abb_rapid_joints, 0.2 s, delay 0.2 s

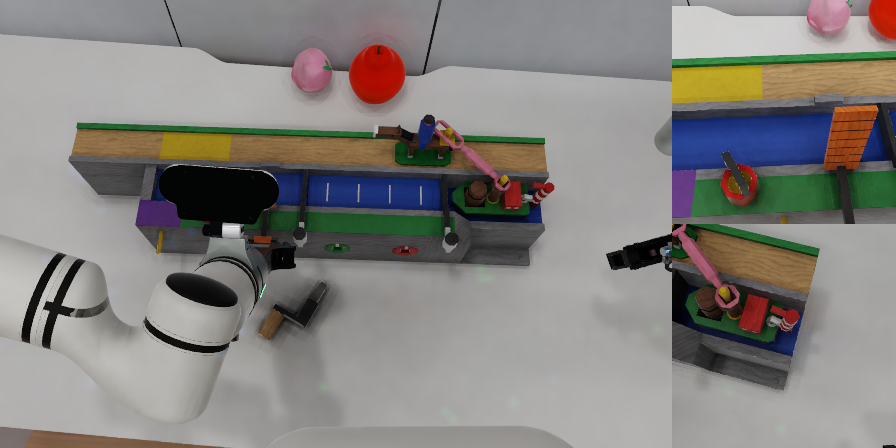R joints 65 43 -165 -105 91 44 35, 342 -275 171, 20 7 -98, 33 -94 0, 39. L joints -57 -87 161 115 155 80 72, 345 143 114, 50 1 -87, 2 -100 0, 22. Camera 112 40 771, 38 2 -93, 6 -100 0
T_ROB_R: MoveAbsJ [65.0,43.2,-165.2,-104.8,91.0,43.5,34.6], vmax, fine, tool0;
T_ROB_R: g_MoveTo 38.7;
T_ROB_L: MoveAbsJ [-57.4,-86.6,160.6,114.8,154.7,80.0,72.5], vmax, fine, tool0;
T_ROB_L: g_MoveTo 22.0;

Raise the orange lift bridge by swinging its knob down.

T_ROB_R: g_MoveTo 39.4;
T_ROB_L: MoveAbsJ [-55.6,-87.7,160.0,113.6,156.2,80.0,73.7], vmax, fine, tool0;
T_ROB_L: g_MoveTo 17.5;
